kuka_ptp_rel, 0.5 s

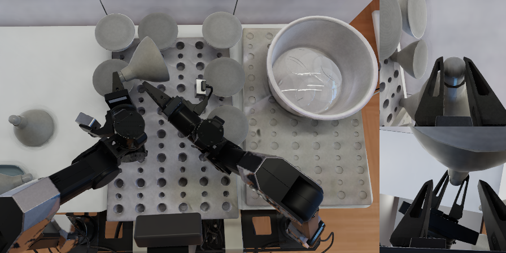R joints 51 116 -57 -72 -2 87, 350 80 224, 65 74 17, 15 9 -98, 50. L joints -50 98 -62 -21 63 -103, 372 152 228, 95 25 -19, 19 5 98, 23. Camera 126 -9 868, 20 -1 -98, -2 -100 1

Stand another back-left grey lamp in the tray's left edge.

R: PTP_REL {A1 0.06, A2 0.11, A3 0.10, A4 -0.18, A5 -0.07, A6 -0.03}
R: GRIP(49.7)
L: PTP_REL {A1 -0.04, A2 0.06, A3 0.13, A4 -0.36, A5 0.12, A6 0.16}
L: GRIP(0.0)
